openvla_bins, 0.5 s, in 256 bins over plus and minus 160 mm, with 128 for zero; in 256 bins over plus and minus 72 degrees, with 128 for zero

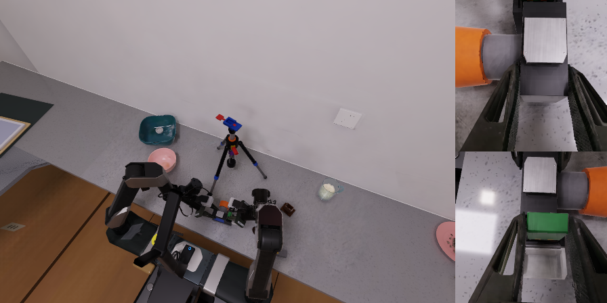R 15 283 1101, -69 20 69, 32 -77 55, 27. L -61 288 1143, 78 55 31, -33 77 -55, 32. Camera 1152, 0 -59 -81

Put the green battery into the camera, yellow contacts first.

128 130 130 128 128 128 0 128 128 128 128 128 128 0
